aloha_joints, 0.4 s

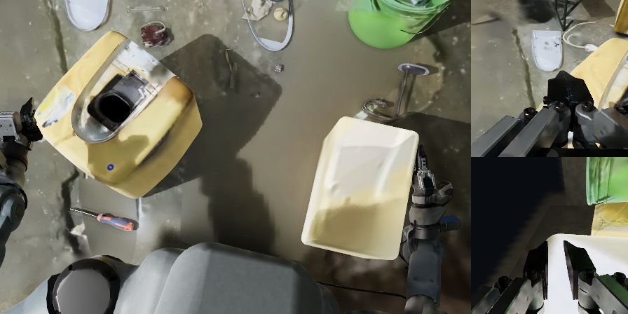R joints -58 57 9 36 106 -28 -80, 485 -402 270, 87 35 35, 33 13 -94, 16. L joints 149 -45 -85 -122 -72 -2 -7, 337 568 433, 88 24 -42, 26 -97 0, 0. Camera 104 17 1443, 20 5 -98, 23 -97 0
[2.603, -0.778, -1.483, -2.121, -1.261, -0.042, -0.130, 0.00, -1.014, 0.988, 0.165, 0.634, 1.856, -0.492, -1.395, 0.16]

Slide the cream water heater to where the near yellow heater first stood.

[2.603, -0.778, -1.483, -2.121, -1.261, -0.042, -0.130, 0.00, -1.000, 0.995, 0.129, 0.641, 1.831, -0.504, -1.397, 0.15]
